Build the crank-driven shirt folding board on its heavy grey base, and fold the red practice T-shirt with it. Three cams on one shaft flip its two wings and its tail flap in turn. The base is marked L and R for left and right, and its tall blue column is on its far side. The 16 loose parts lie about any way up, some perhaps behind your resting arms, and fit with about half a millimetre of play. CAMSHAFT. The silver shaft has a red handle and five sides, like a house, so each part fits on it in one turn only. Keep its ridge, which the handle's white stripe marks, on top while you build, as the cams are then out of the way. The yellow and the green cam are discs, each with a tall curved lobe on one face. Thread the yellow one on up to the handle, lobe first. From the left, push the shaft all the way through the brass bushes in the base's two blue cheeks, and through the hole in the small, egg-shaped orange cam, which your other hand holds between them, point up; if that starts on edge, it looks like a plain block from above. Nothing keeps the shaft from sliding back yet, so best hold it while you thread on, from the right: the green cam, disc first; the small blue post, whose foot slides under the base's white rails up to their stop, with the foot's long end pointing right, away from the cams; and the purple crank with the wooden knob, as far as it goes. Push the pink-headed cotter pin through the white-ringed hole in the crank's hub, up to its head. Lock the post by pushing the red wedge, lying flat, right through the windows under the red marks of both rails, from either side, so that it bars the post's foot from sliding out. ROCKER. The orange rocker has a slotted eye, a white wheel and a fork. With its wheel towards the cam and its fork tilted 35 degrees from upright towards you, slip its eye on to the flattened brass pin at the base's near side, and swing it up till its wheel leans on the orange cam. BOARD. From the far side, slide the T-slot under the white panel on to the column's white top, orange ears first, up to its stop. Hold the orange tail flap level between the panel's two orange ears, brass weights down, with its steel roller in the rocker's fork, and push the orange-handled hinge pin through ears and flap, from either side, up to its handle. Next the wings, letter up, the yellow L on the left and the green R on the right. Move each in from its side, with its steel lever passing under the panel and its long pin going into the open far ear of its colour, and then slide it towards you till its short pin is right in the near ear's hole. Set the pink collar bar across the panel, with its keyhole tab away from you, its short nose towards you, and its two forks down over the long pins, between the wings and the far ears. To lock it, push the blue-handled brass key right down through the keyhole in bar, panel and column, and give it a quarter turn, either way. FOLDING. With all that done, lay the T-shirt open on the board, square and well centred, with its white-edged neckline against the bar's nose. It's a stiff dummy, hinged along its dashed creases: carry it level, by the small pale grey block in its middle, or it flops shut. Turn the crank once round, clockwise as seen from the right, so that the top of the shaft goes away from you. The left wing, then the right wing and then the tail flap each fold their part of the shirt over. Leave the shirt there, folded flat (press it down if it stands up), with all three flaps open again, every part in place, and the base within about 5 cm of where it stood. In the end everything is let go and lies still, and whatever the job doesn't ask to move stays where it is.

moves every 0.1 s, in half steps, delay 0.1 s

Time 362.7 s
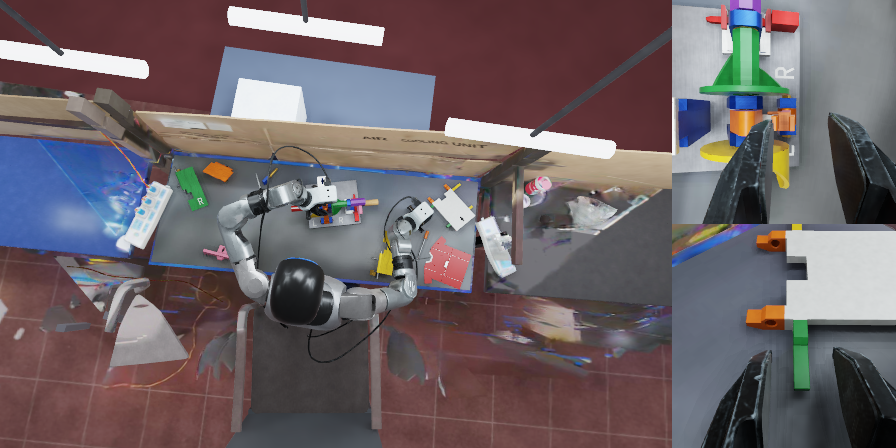C582 R581813312569550552563494422029e549776243 L491780304551585489510482402025e431735291

R511508505
R511508505
R511506505
R505504504500500500471
R504502501500500500471
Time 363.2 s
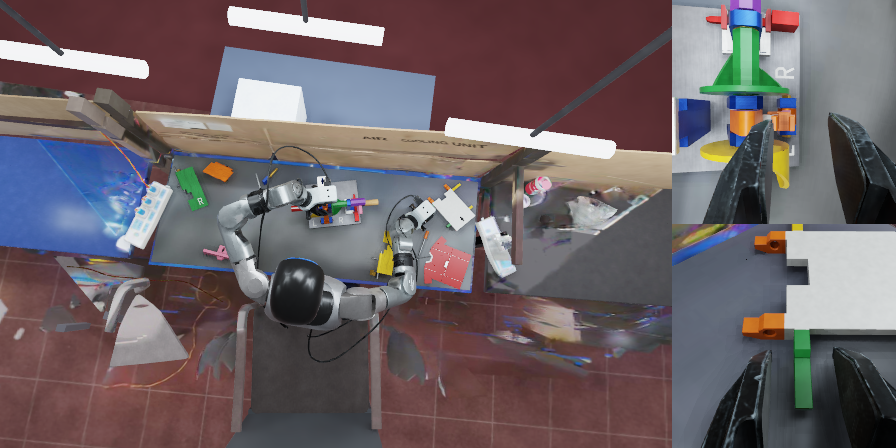C582 R583814313569550552563494422012e549776245 L491780304551585489510482402025e431735291

R500500500500500500484
R500500500500500500493
R500500500498500499493
R500500500500500500493
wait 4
R500478500
R500456500
R482446499503484497493 L499484504506506485500
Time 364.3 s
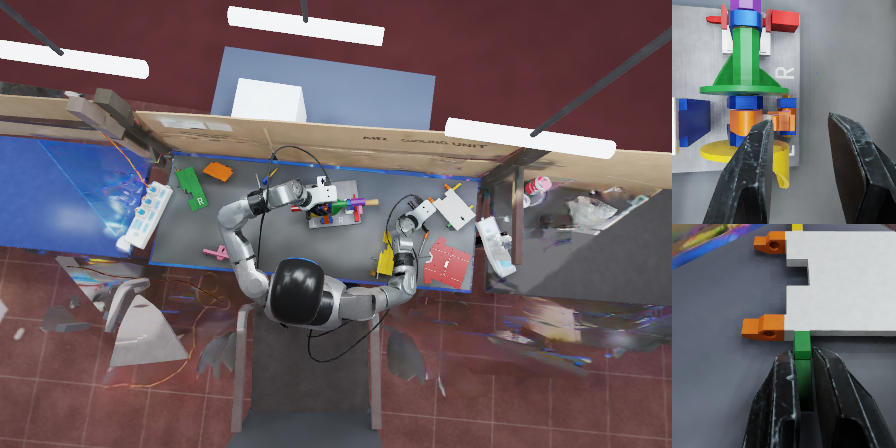C582 R582811313569550553563494423008e550774243 L491780304551585489510482402025e429735290

R471450494505468491493 L498470506512510472500
R457456496505458489493 L500468506521518464500
R456454500507454490493 L502474507525522465500
R456454502507454491493 L502478509530524467500
R458456500507454491493 L502480509534526470500
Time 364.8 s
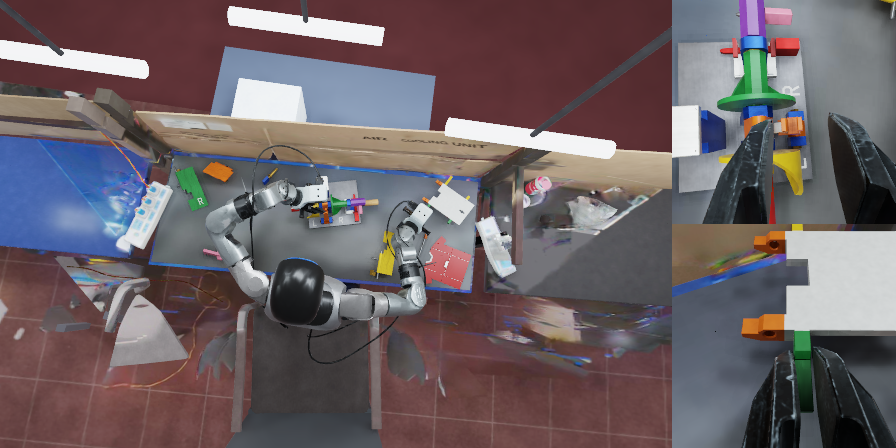C582 R576803311555545571582490443008e555768235 L489776306568573493499491400025e421738287

R456460500504454493493e512470464 L503482505535526473500
R460458501502454492493e512468466 L502482507539526474500
R459462499500456494493 L501484504540524476500
R461462499498456493493 L501486502542524479500
R457466496495454494493 L502486501543522481500
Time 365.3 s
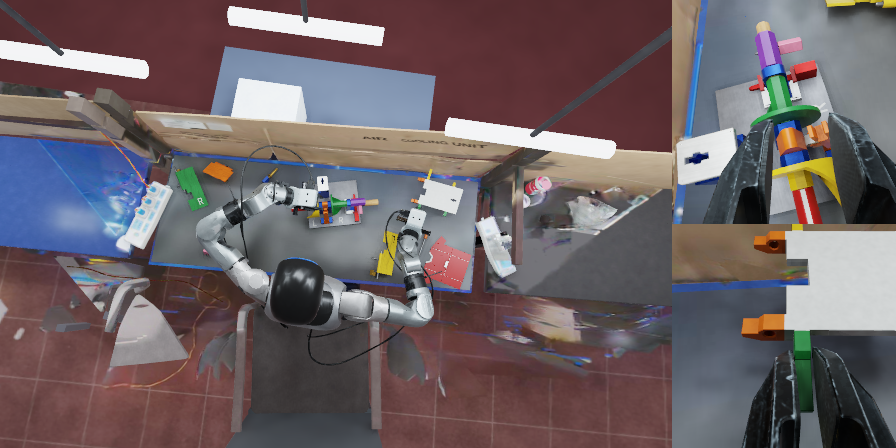C582 R566797310529545585596486475008e558760228 L488774309580560498485517403025e414743282

R460466495495454494493 L501488502543522481500
R460468495495456496493 L501488504545520482500
R459470497494456498493 L501488502545520482500
R459468497494456500493 L498486506545516482500
R458472494493458502493e501470496 L499488504545516482500
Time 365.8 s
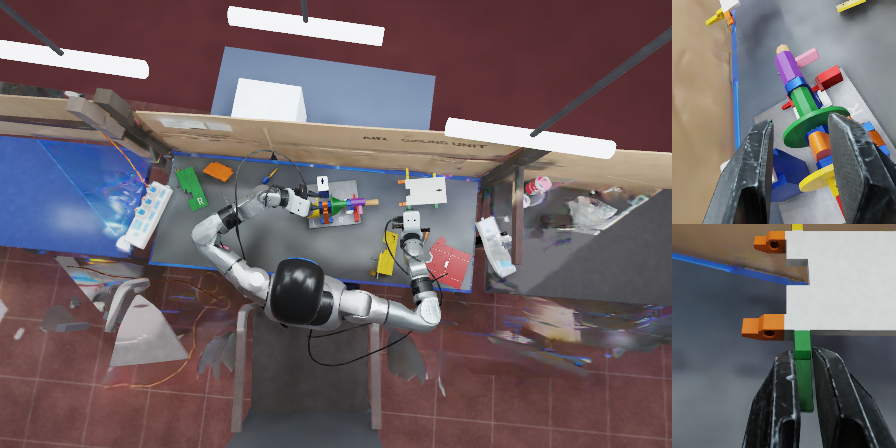C582 R557792308499551586598483511008e560750226 L487773310587549504477548415025e410747279

R458472494493458504493e501476498 L499488504545516482500
R460470495493458504493 L497488503545514482500
R459474490490458505493 L497488503545514480500
R462476489491462510493 L497488503543514479500
R455474489492462512493 L497488503543514479500
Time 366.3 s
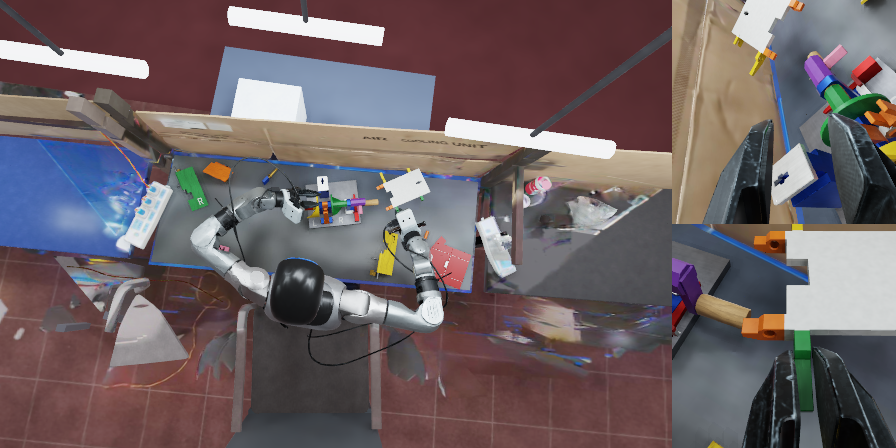C582 R546788305468556576589490545008e560745227 L486772312593534510479575437025e408751277

R453472491494462515493 L497490503543514481500
R446474486496460515493 L495490503543514481500
R446478485495460517493 L497490503541514481500
R443480481497460518493 L494492505542514483500
R442478483497460516493 L494492507542516485500
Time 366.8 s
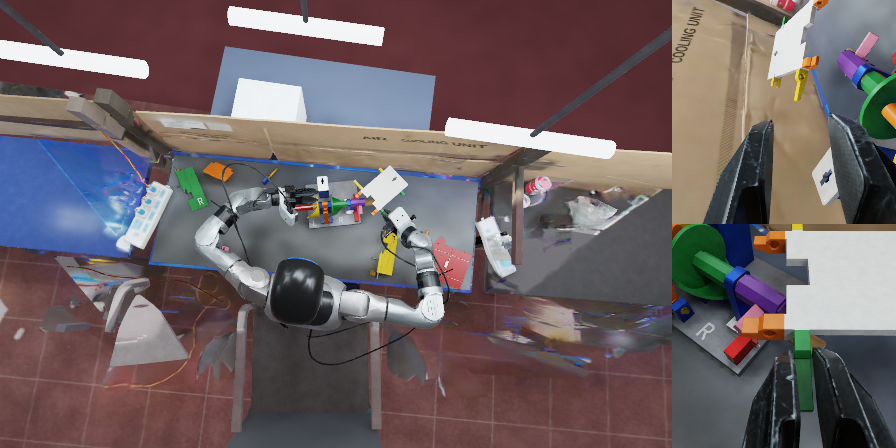C582 R533782303439552560570500571008e560745230 L485770314598518510487593465025e410755278

R441480481500460515493 L493494509542516491500
R441478481502460513493e500534521 L495494509541516493500
R464488488502476509493e499526512 L496496505528512496500
R468488489502478507493 L503494505526512497500
R467480493505478506493 L505492506525512499500
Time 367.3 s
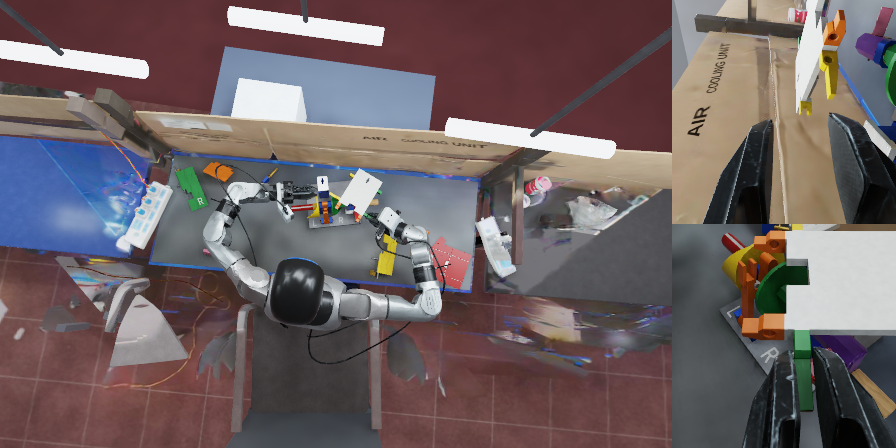C582 R522779300422546542550504587008e560751234 L484770316599511504489599491025e414758282

R461480491504474507493 L509492507525514499500
R475488493503484505493 L503494503516508501500
R481490493503488503493 L502496501508504500500
R483488495503488503493 L501496496
R480484496505486504493 L504494495
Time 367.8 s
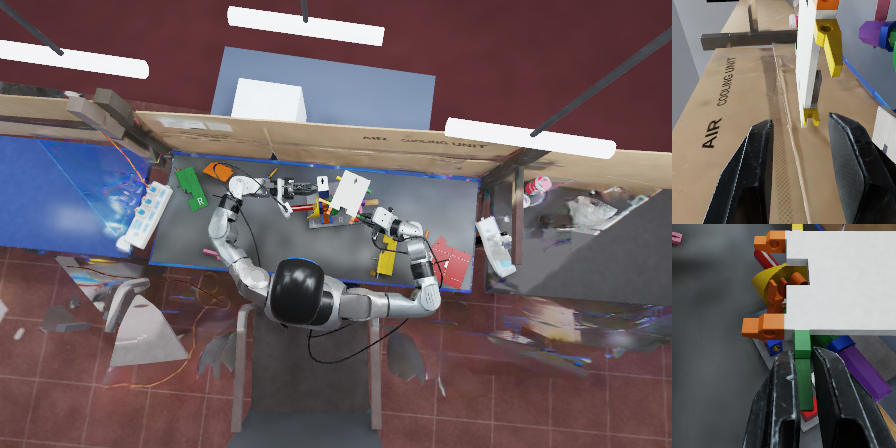C582 R515777298416543531536503593008e560752237 L485770318599512500488599503025e417758284

R484486497505490504493 L504494495
R488492497503494503493 L504494495
R488488497505494506493 L504494495
R488486499505492506493 L504494495
R488486499505492504493 L504492495
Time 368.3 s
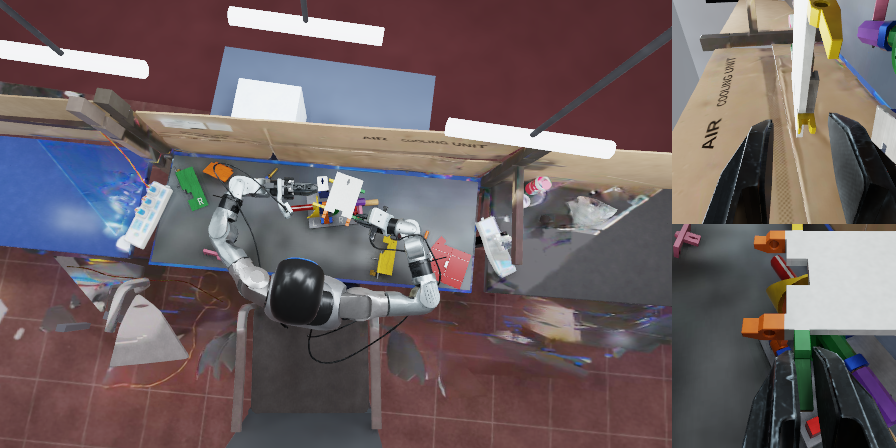C582 R512775297413542526529501596008e560753238 L485769318599512500488599503025e417758284

R490488499503494503493 L504494495
R494492500 L504494495
R496492501 L504494495
R498492501 L504494495
R498492501 L503494497
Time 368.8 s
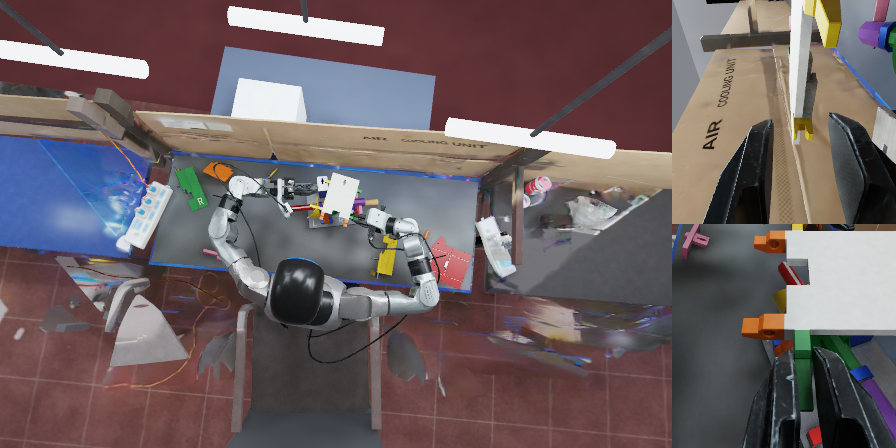C582 R511775297412541524526500596008e560754239 L485769318599512500488599503025e417758284

R498492501 L503494497
R499492502 L503494497
R499492502 L503494497
R499492502 L503494497
R499492504 L503494497
R499492504 L503494497
R499492502 L503494497
R501494502 L503494497
R501492502 L503494497
R501494502 L503496497
R501494502 L503496497
R501494502 L501496496
R501492502 L501496496
R501492502 L501498496
R499494502
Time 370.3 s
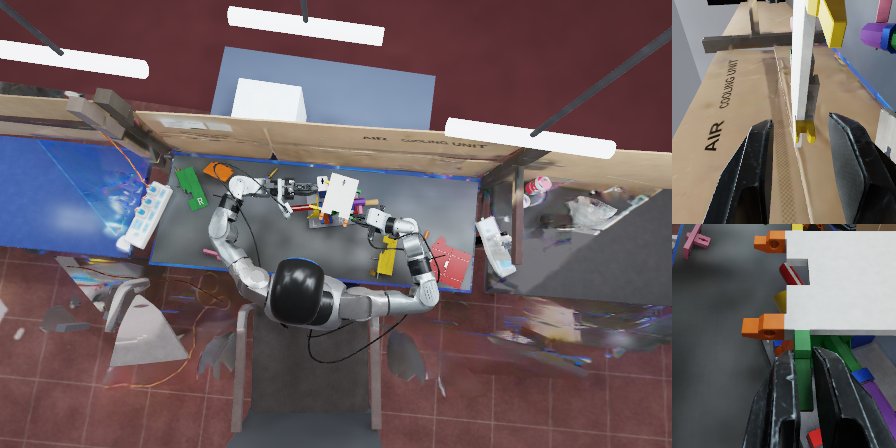C582 R511775297412541524526499597008e560754239 L485769317599511499489599504025e418758284

R501494502
R501492502
R499494502
R501494502
R501494502
R499494502
R501494502 L517506499499500498500
R501494502 L530512498
R499494502 L534512499
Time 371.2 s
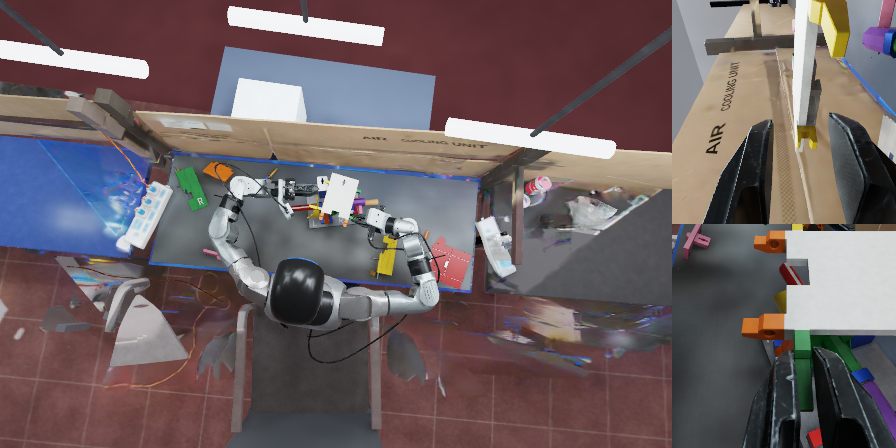C582 R511775297412541524526499597008e560754239 L488769317600509499491600503025e418759284

R501494502 L529510500
R501494502 L527508501
R499494502 L525506499
R501494502 L516504501
R499494502 L515500500
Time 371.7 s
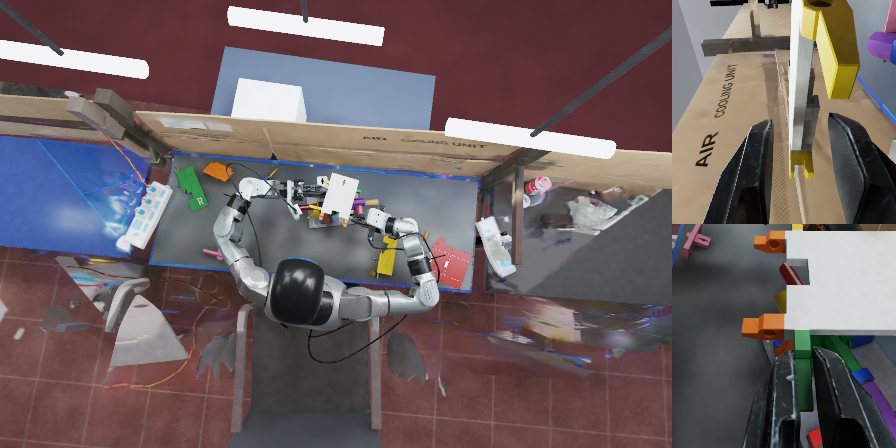C582 R511775297412541524526499597008e560754239 L493771317600509499491600503025e420761285

R499494502 L513500499
R501494502 L515500500
R499494502 L515498500
R499494502 L515500500
R501494502 L515498498
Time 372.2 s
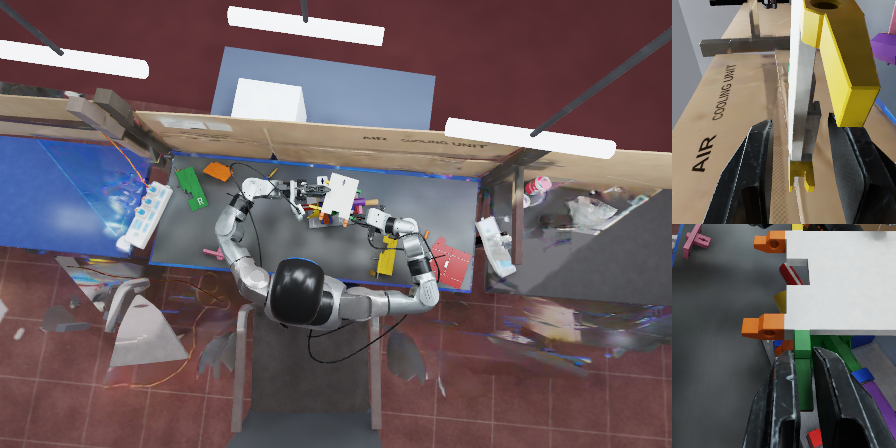C582 R511775297412541524526499597008e560754239 L495771317600510499490600503025e421761286

R499494502 L511500499502500499474
R499494502 L509498498502500499474
R501494502 L504498499502500501487
R499492502 L504500499502502501494
R499492502 L504500499502502501494
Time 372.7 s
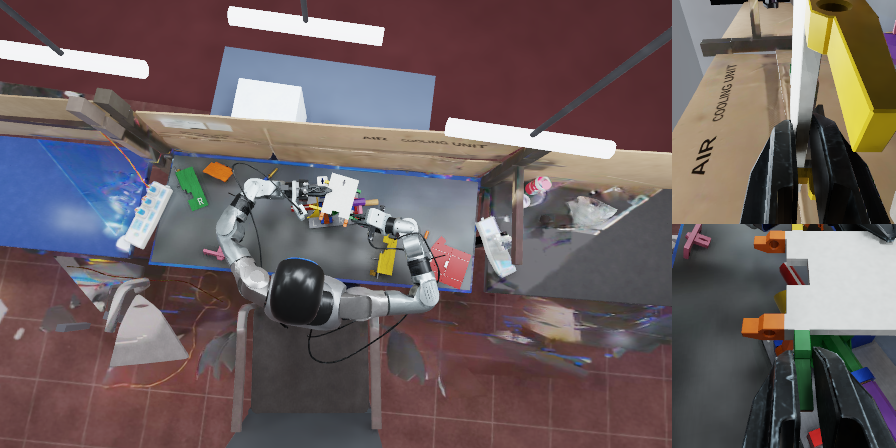C582 R511775297412541524526500597008e560754239 L496771317600509500491600503006e422762286

R499492502 L504500499502502501494
R499492502
R499492502
R499492502
R499492502
R499494502
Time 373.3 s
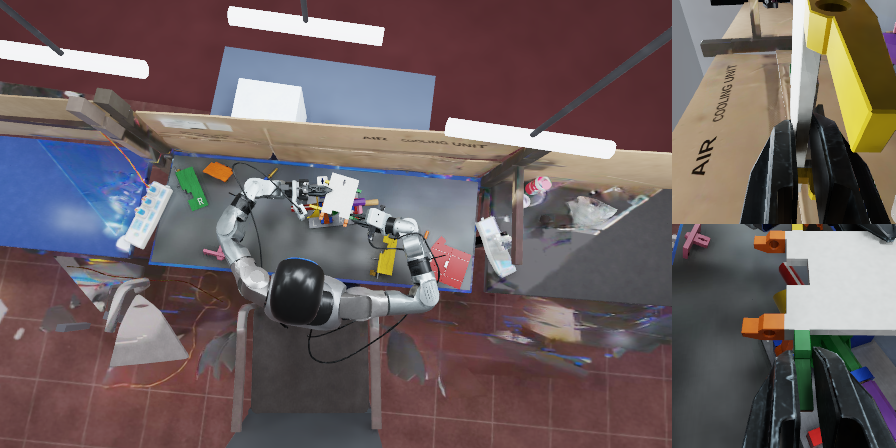C582 R511775297412541524526500596008e560754239 L496771317600509499491600504006e422762286

R500494500
R500494500
R498494499
R498494501
R498494501
R498494499
R498494499
R498494501
R498494501
R498494501
R498494501
R498494499
R498494499
R498494501
R498498499502500501517
R499502498500500500517
R517496492501500498513
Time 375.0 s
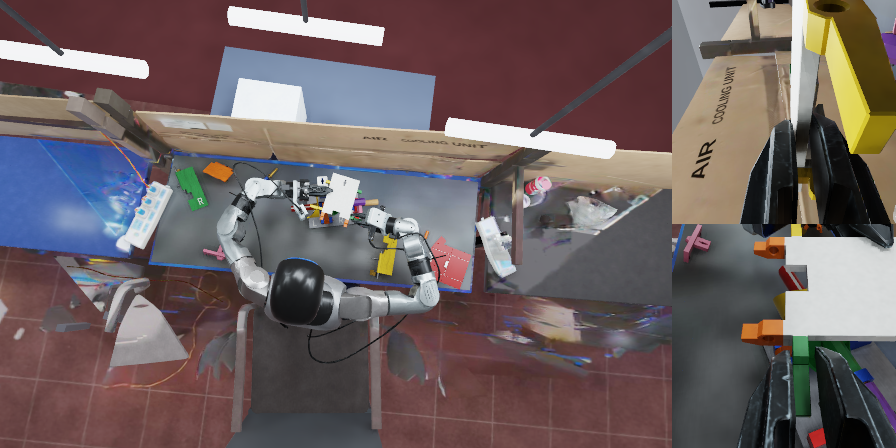C582 R511774297412540524526499597022e560753239 L497772316599511498490599504006e422761286

R534492489 L496494505
R556482485 L496494505
R565474485 L497494503
R547482489 L478486527498486493494
R524492496 L461476549499474487494
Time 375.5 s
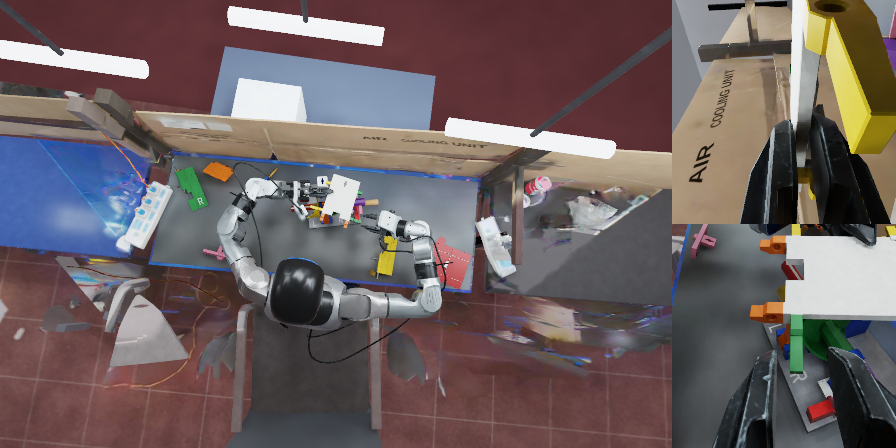C582 R520770294412541524527500596023e560750236 L496772317599510499490599504006e422762286

R508500500 L464476546499474487494
R506504500 L463496550499474489494
R506504500 L460514553497474489494
R504504499 L454526560498472491494
R506504500 L464522546499478496494
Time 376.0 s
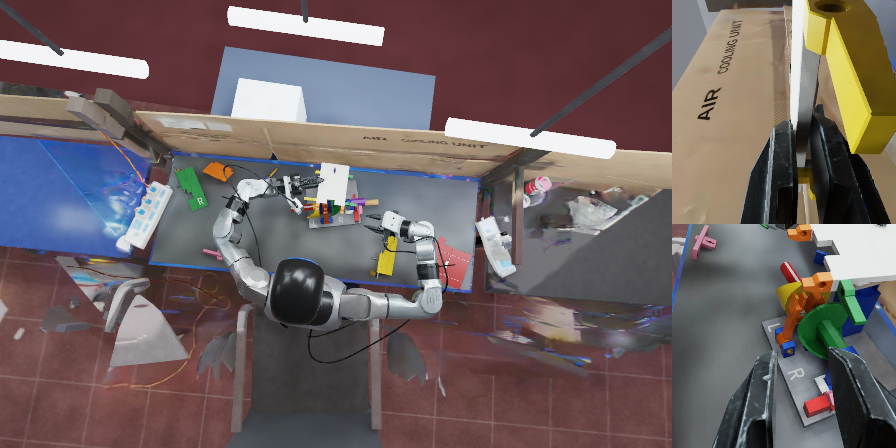C582 R520769294412540524526499597023e560749235 L488772328598503519497600501006e419763284

R506504500 L473524528499482498494
R506504500 L477528514499484496494
R504504499 L478532510499486496494
R506504500 L483524510501488496494
R506506500 L485518508501490498494
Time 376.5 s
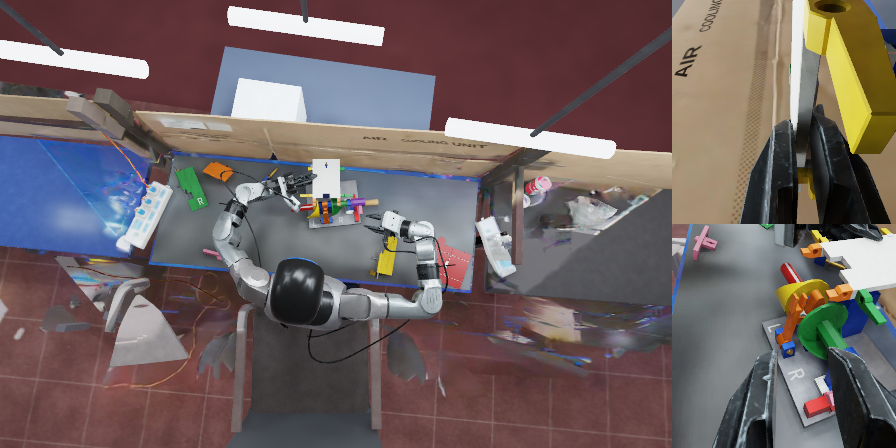C582 R520769294412540524526499597023e560749235 L483778331596501529499600500006e418765282

R506506500 L488516507500490500494
R506506500 L491512504501494498494
R506506500 L489510503501494498494
R506506500 L488510505501494498494
R506506500 L489512503500494500494
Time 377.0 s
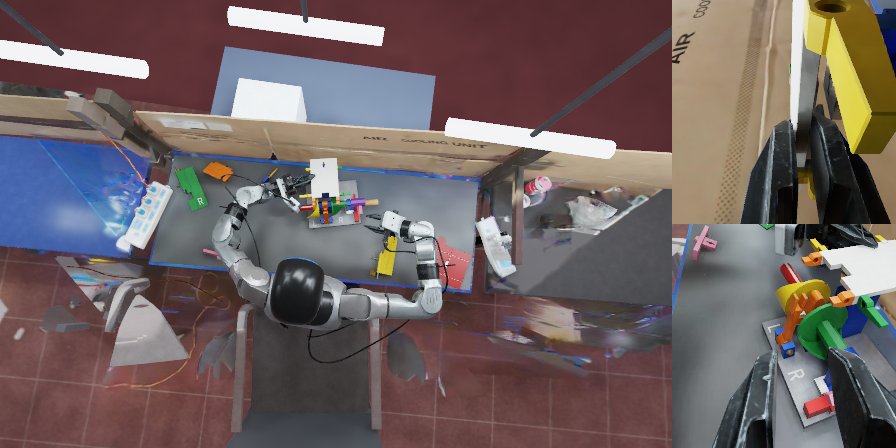C582 R520769294412540524526499597023e560749235 L482782331594500533500600499006e417767281

R506506500 L491510504500494500494
R504506499 L493510502
R502504499 L493504502
L493502502
L493502502
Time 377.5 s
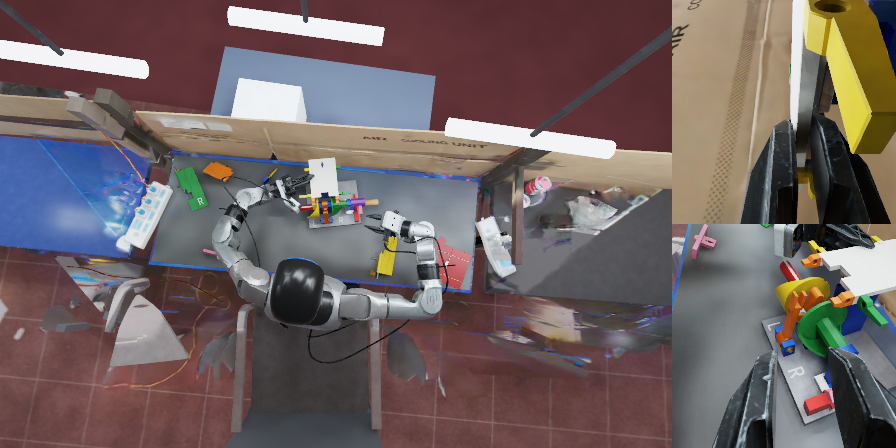C582 R521770294412540525527499596023e560749235 L481783332594500535500600499006e417768280

L493502502
L493504502
L496504501
L496502501
L496502501
L496502501
L496502501
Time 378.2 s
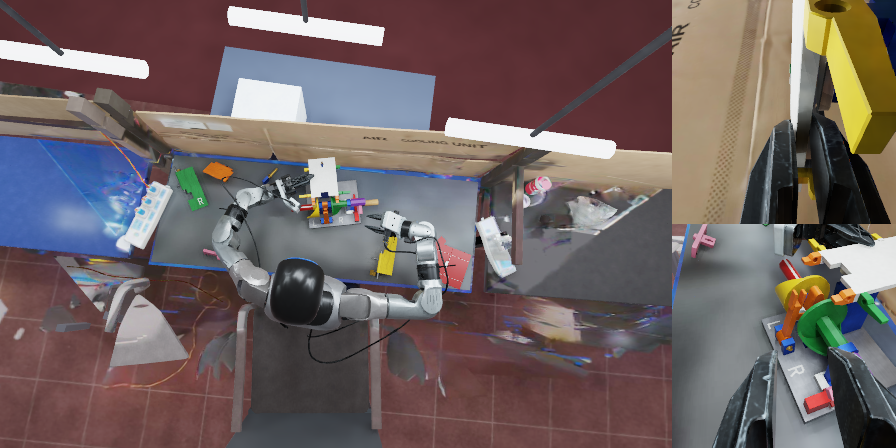C582 R521770294412541525527500596023e560749235 L481783332593500536500600499006e417768280

L496504501
L496502501
L496502501
L496502501
L496502501
L496502501
L496502501
L496502501
L496502501
L496502501
L496502501
L496502501
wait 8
L501504498
L500508494
L500510494502500501494
L502504494
L503500497
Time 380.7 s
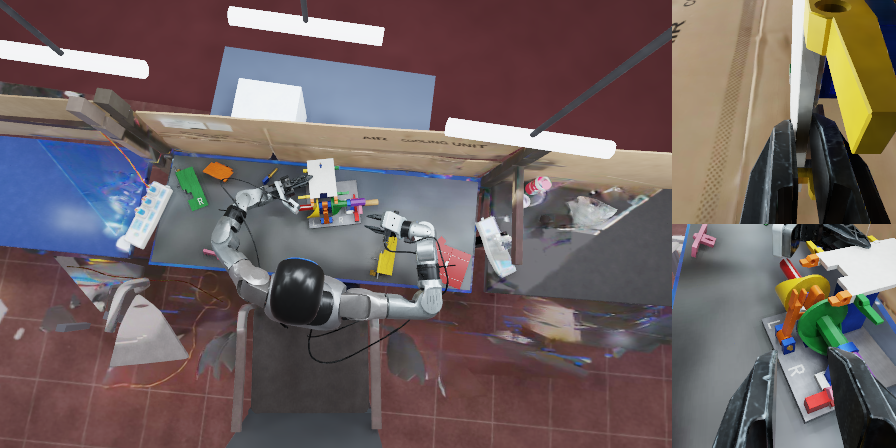C582 R521770294412541525527500596023e560749235 L480784331593500536500600499006e416768279

L503500497
hold
hold
hold
hold
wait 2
